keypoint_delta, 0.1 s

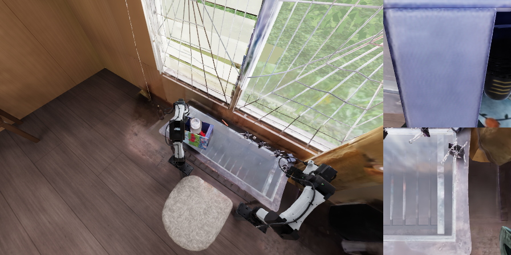R 613 855 194, 27 88 38, 83 -1 -56, 98. L -80 1037 674, 0 100 -1, 91 -1 -42, 31. Camera 1156, 0 85 52, 100 0 0

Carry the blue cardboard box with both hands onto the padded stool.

R483504509492508487509490517 L506501499471500519527499493
